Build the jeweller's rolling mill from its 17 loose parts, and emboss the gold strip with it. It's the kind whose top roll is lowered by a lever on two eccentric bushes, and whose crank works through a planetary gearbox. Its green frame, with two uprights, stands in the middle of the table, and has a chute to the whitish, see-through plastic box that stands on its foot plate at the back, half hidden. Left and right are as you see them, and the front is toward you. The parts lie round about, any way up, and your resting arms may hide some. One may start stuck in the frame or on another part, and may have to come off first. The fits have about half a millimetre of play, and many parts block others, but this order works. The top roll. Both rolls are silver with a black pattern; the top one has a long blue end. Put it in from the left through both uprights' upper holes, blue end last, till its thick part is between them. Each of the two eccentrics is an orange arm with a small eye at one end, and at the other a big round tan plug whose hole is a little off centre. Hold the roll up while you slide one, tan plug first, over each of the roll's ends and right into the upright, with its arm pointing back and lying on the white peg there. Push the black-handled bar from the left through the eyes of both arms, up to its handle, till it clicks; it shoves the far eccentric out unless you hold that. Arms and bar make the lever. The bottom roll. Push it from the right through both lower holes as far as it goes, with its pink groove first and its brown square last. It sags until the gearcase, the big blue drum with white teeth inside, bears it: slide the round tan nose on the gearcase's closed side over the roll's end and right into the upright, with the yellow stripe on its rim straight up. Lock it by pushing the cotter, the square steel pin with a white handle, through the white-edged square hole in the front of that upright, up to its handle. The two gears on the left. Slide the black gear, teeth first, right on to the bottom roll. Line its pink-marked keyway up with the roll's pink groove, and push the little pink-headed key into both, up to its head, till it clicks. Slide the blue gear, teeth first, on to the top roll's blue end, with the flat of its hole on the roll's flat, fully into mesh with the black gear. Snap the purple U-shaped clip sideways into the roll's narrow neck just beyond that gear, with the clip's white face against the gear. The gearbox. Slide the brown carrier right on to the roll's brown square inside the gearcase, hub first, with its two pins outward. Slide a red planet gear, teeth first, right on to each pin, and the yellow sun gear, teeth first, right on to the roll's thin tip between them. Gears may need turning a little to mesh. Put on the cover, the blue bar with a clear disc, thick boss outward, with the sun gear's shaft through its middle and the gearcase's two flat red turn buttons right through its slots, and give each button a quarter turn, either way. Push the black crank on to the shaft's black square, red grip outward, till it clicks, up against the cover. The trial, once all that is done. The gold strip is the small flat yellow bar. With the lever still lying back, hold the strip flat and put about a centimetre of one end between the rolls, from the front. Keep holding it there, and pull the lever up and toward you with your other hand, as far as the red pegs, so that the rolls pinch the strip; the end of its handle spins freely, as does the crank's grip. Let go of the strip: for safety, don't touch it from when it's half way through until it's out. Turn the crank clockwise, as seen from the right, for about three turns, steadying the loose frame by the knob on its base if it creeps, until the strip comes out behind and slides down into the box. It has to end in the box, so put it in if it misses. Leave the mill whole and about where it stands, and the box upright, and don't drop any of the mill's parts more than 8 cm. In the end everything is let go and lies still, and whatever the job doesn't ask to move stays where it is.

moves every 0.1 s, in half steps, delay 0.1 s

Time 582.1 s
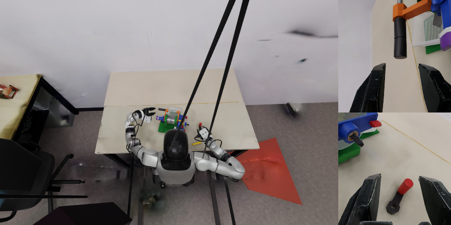C562 R552749354464537586579463549039e587713276 L472739385582533547492588453033e439731322

R489446506530464479500
R489452502530464477500
R490458498528464476500
R491464494530464479500
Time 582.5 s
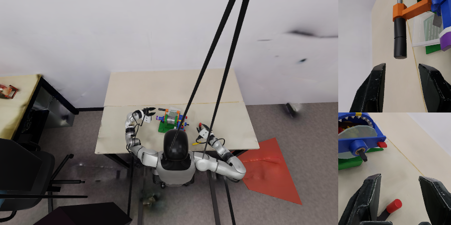C562 R550742355451531582564448557039e587711276 L472739385582533547492588453033e439731322

R493472493528464478500
R493478491528466478500
R494484489526466476500
R492490488526466476500
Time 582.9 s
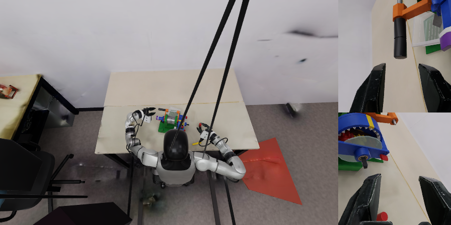C562 R548737354437525573541430559039e587712277 L472739385582533547492588453033e439731322

R494496489525466474500
R492504486521466471500
R492510486519466471500
R492514486519468471500
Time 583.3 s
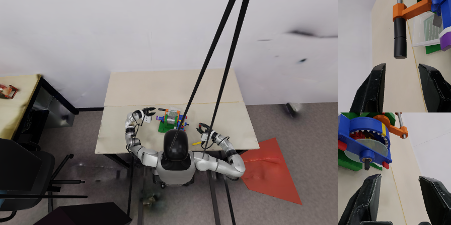C562 R547737353427527563516418555039e588713280 L472739385582533547492588453033e439731322

R492518486518468469500
R492526485516470466500
R492528486516470466500
R494534489514472466500
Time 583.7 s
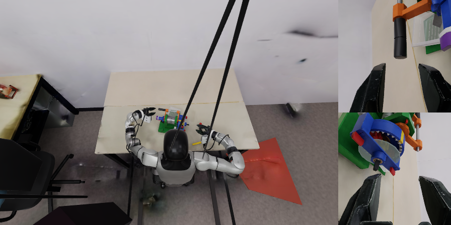C562 R544740351423536552490412546039e588713283 L472739385582533547492588453033e439731322

R494536489512474464500
R498540489513476462500
R499540492513476460500
R501538494511476459500
